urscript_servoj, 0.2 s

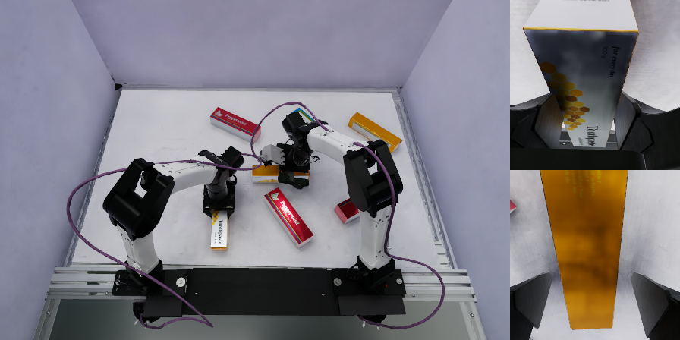R joints 26 119 84 -48 -14 -63, 352 -126 27, 1 27 -96, 100 -1 1, 91. L joints -37 104 61 -45 1 -38, 210 123 22, 0 1 -100, 1 -100 -1, 44. Camera -160 6 960, 49 1 -87, 0 -100 -1
servoj([0.4455, 2.0719, 1.4641, -0.8377, -0.2442, -1.0963]) # right
rq_move(2) # right
servoj([-0.6484, 1.8165, 1.0603, -0.7890, 0.0158, -0.6577]) # left
rq_move(133) # left

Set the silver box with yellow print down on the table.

servoj([0.4348, 2.0302, 1.5294, -0.9435, -0.2458, -1.1066]) # right
servoj([-0.6471, 1.7946, 1.0682, -0.8066, 0.0175, -0.6569]) # left
rq_move(152) # left
